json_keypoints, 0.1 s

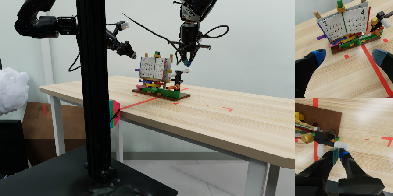R 346 -145 152, 26 15 -95, 13 -98 -12, 0. L 250 82 191, 81 -23 -54, -36 -92 -15, 94. Camera -400 -547 230, 75 61 -25, 63 -77 0
{"right": {"points": [314.4, -162.7, 266.7, 344.8, -134.7, 153.6, 347.4, -154.4, 151.2]}, "left": {"points": [152.5, 109.7, 255.3, 229.0, 29.2, 182.5, 270.4, 133.8, 199.2]}}

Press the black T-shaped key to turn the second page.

{"right": {"points": [313.5, -166.6, 258.8, 342.6, -138.9, 145.3, 345.3, -158.6, 142.9]}, "left": {"points": [152.5, 109.6, 255.3, 228.9, 29.0, 182.4, 270.4, 133.9, 199.1]}}
